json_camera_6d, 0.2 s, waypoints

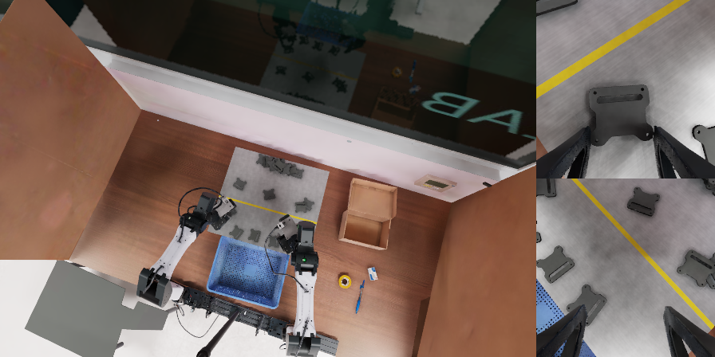R 73 205 1232, -29 -24 93, 84 -52 13, 63. L -181 151 1342, 41 0 91, 63 72 -28, 49. Camera 1475, -1 -27 -96
{"right": {"position": [0.073, 0.205, 1.232], "rotation": [-0.452, -0.818, -0.356, 0.844, -0.522, 0.127], "gripper": 0.063}, "left": {"position": [-0.181, 0.151, 1.342], "rotation": [0.659, -0.690, -0.300, 0.630, 0.724, -0.282], "gripper": 0.049}}

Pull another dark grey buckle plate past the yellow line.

{"right": {"position": [0.137, 0.212, 1.235], "rotation": [-0.114, -0.945, -0.305, 0.991, -0.130, 0.033], "gripper": 0.064}, "left": {"position": [-0.199, 0.168, 1.318], "rotation": [0.819, -0.330, -0.469, 0.174, 0.922, -0.345], "gripper": 0.007}}
